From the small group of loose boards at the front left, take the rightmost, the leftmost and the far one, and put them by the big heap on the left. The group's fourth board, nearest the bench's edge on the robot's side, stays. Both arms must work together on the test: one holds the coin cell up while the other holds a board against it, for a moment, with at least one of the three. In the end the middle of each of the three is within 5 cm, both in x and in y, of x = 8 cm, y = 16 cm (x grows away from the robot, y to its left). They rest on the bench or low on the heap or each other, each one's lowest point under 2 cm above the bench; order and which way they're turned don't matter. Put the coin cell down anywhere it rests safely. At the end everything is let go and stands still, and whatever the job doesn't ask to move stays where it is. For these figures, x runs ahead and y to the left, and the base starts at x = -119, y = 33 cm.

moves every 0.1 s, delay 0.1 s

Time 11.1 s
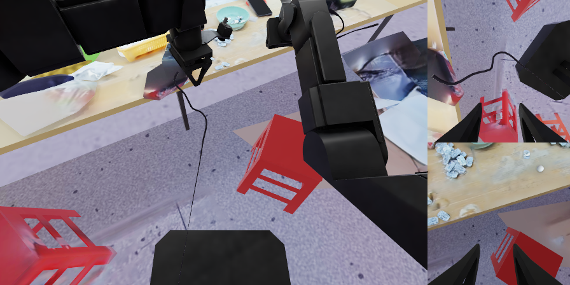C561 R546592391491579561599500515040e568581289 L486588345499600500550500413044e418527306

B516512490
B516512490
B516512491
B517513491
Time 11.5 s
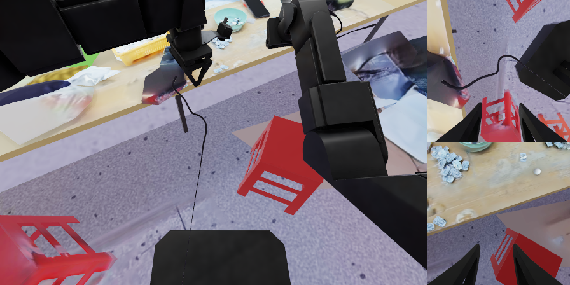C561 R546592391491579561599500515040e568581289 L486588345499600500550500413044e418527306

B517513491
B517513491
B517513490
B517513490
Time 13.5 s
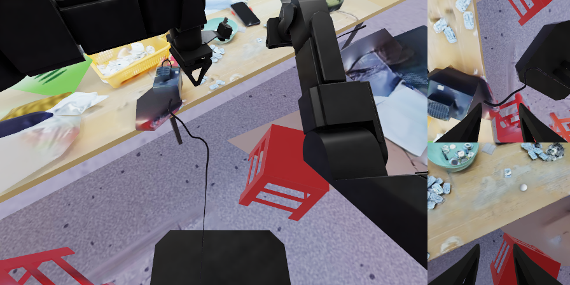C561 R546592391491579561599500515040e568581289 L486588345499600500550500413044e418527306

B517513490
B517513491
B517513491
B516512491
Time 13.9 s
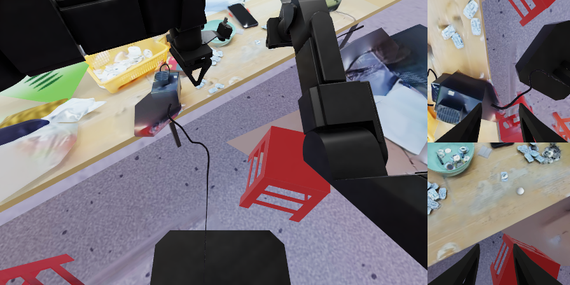C561 R546592391491579561599500515040e568581289 L486588345499600500550500413044e418527306

B516512491
B516512491
B516513490
B517513490
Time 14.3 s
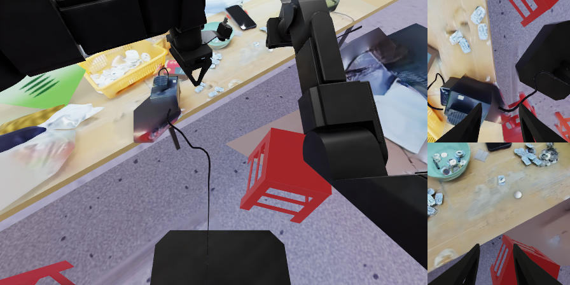C561 R546592391491579561599500515040e568581289 L486588345499600500550500413044e418527306

B517513490
B517513490
B517513491
B516513491
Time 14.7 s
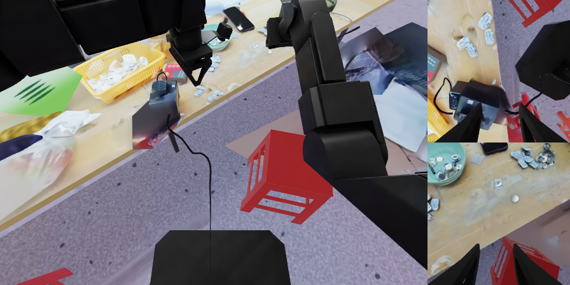C561 R546592391491579561599500515040e568581289 L486588345499600500550500413044e418527306

B516513491
B516513490
B516513490
B517513490
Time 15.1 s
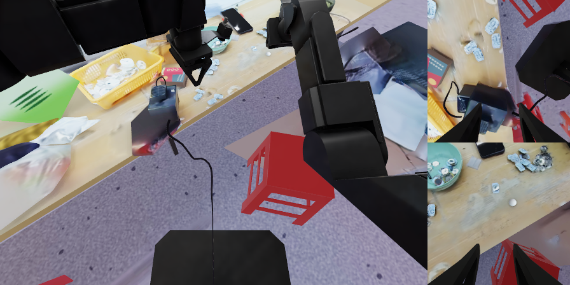C561 R546592391491579561599500515040e568581289 L486588345499600500550500413044e418527306

B517513491
B517513491
B517513491
B516513490
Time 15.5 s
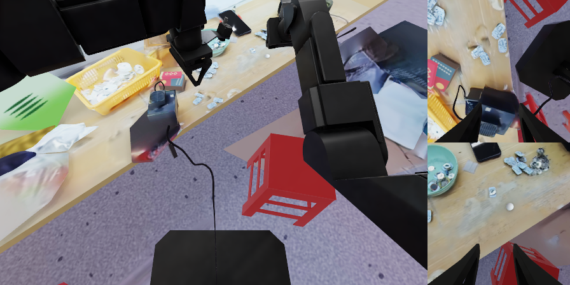C561 R546592391491579561599500515040e568581289 L486588345499600500550500413044e418527306

B516512490
B516512490
B516512490
B516513491
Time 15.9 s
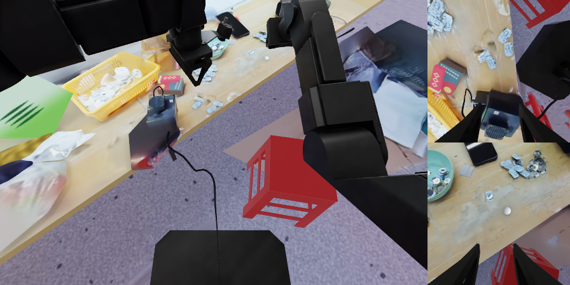C561 R546592391491579561599500515040e568581289 L486588345499600500550500413044e418527306

B517513491
B517513491
B517513491
B517513490
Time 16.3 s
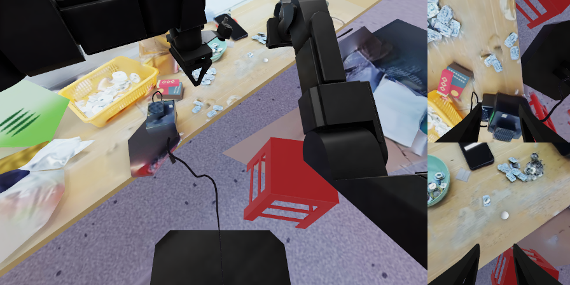C561 R546592391491579561599500515040e568581289 L486588345499600500550500413044e418527306

B516512490
B516512490
B516512490
B517512491
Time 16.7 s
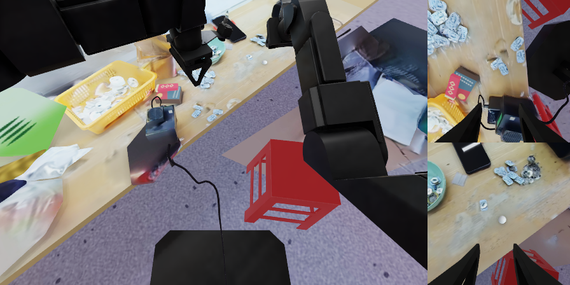C561 R546592391491579561599500515040e568581289 L486588345499600500550500413044e418527306

B517512491
B517512491
B517512491
B517512490
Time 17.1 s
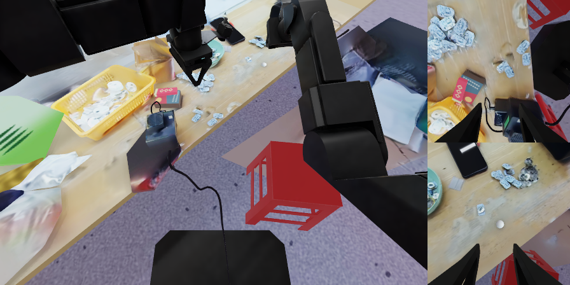C561 R546592391491579561599500515040e568581289 L486588345499600500550500413044e418527306

B517512490
B514509493
B510506496
B506503498
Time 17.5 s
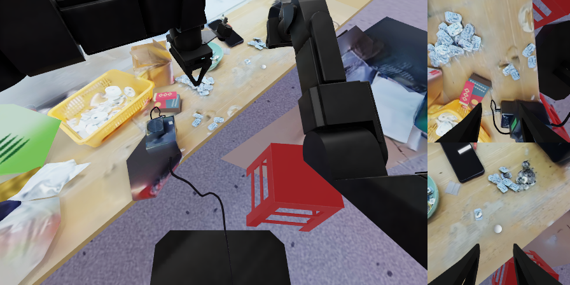C561 R546592391491579561599500515040e568581289 L486588345499600500550500413044e418527306

hold
hold
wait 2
R500501502 L502502499500497500500
R500503503 L504504498500493500500
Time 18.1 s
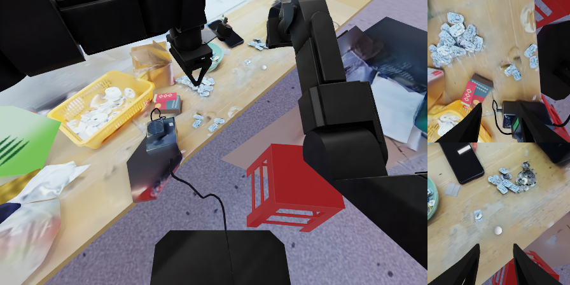C561 R546592391491579561599500515040e568581289 L485588346499600500551500414044e418527306

R500509507 L512510494500485500500e511495505
R500511510 L520515490499480500500e518497508
R500514512 L526519483498479502500
R499516512 L531516485500476500500
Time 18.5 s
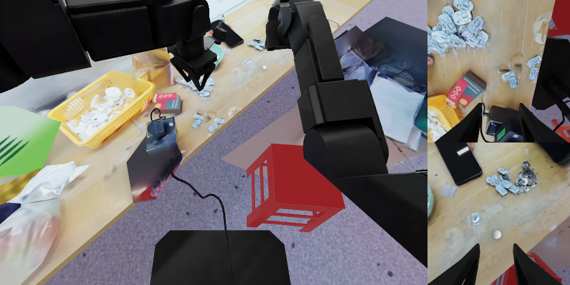C561 R546596394491578562599500514040e568580290 L487592345499600500574501433044e422528307

R498518511 L531520483500475499500
R498520509 L530524481499475499500e532513508
R497521506 L529520484499476499500e533509507
R496521503 L524517488500477501500
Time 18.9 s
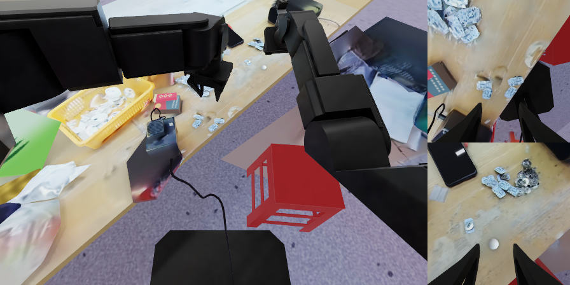C561 R547603398491578562599500514040e568577292 L497600340500600499595500470044e432534310

R495517501 L521520491500484499500
R495514500 L516529490498491499500
R494509500 L508527495498495500500e512516498
R494507500 L505520499e508509499
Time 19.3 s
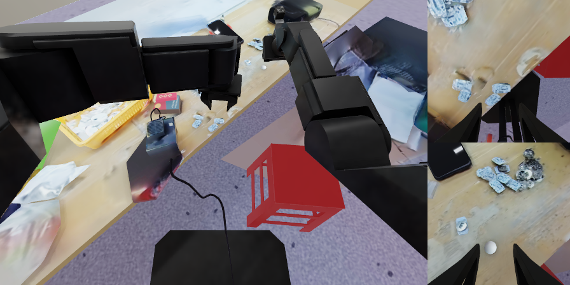C561 R548609399492579561599500513040e568577292 L503609337499600499599501490044e440540311

R493504500e502497502 L502511501
R494503500 L501507500
L503505498
R500498501 L503505497
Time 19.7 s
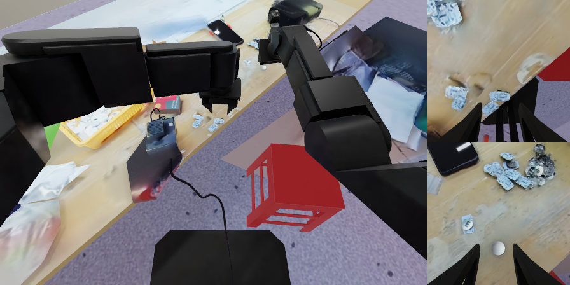C561 R545612398490579561599501515040e568576293 L503611338500600500600500492044e441542310

R500497502 L503504497
R500497502 L503504497
R501497501 L503504498
L503503498
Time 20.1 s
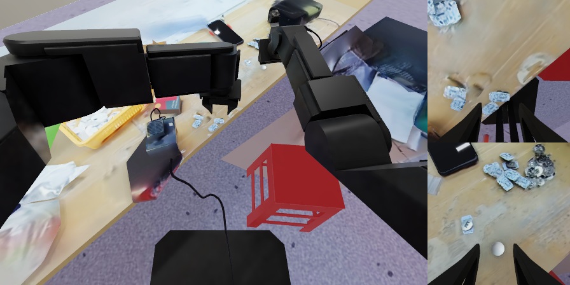C561 R545611399490579561599500515040e568576293 L504612338500600499600500492044e441542310

hold
hold
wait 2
R501503500 L499503500
R501506500 L498505499500501500500
